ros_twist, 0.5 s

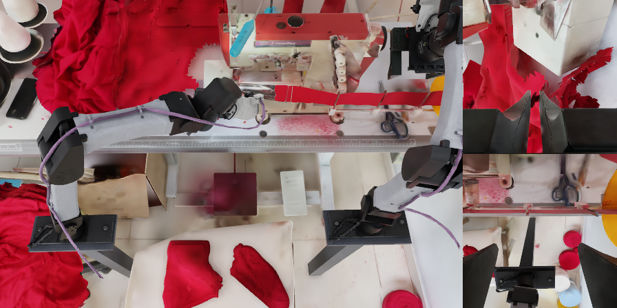R 280 -452 299, 47 -2 -88, -1 -100 2, 87. L 321 25 176, 78 -23 -59, -61 -4 -79, 9. Camera -265 -28 1018, 43 0 -90, -2 -100 -1

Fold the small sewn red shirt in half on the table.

right_twist: {linear: {x: 0.000, y: 0.000, z: 0.000}, angular: {x: 0.00, y: 0.00, z: 0.00}}
right_gripper: {position: 0.087}
left_twist: {linear: {x: 0.013, y: -0.005, z: 0.006}, angular: {x: 0.00, y: -0.03, z: 0.02}}
left_gripper: {position: 0.000}
